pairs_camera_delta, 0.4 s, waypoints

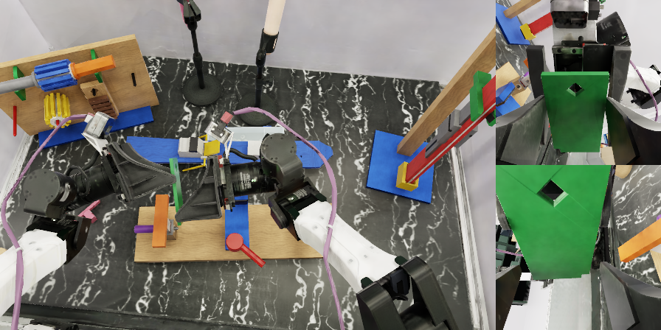R -111 76 672, -99 13 -3, -4 -5 100, 80. L -138 18 669, 92 -38 3, 5 5 -100, 58. Camera 893, 1 -41 -91

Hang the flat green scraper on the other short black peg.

R: position x=+37 y=-5 z=+2 rotation rx=+0.4 ry=-0.1 rz=+0.1 grip=+1 | L: position x=-10 y=-13 z=+15 rotation rx=+3.6 ry=-8.4 rz=-4.5 grip=-40
